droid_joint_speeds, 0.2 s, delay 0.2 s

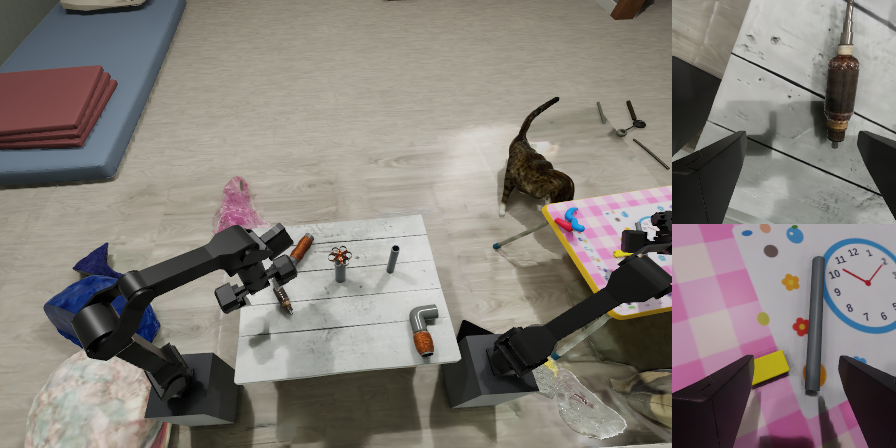R joints -67 131 108 -37 -19 -49, 274 -890 68, 49 -30 -82, -27 -94 19, 52. L joints -50 92 70 -69 0 -78, 175 189 102, 0 1 -100, 46 -89 -1, 69. Camera -167 13 902, 56 -2 -83, -6 -100 -1

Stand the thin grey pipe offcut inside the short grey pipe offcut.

[-0.04, 0.01, 0.01, -0.01, -0.02, 0.02, 0.40, 0.00, 0.00, 0.00, 0.00, 0.00, 0.00, 0.18]
